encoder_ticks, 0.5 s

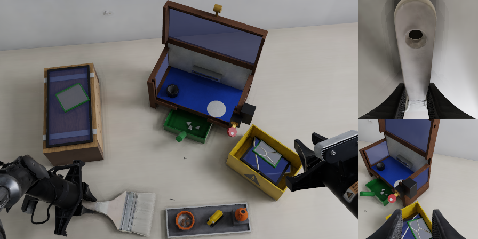R joints 15 45 -35 -1 25 1, 261 -236 273, 85 21 -48, 24 -97 -1, 30. L joints 1 109 -48 -34 45 -48, 271 212 20, -6 -39 -92, 96 -28 5, 23. Camera 4 33 950, 44 -6 -89, -13 -99 0
2218,2560,1650,2041,2334,2061,30,2054,3284,1502,1656,2558,1507,23

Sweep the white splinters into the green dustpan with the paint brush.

2218,2560,1650,2041,2334,2061,31,2060,3301,1517,1639,2566,1532,0
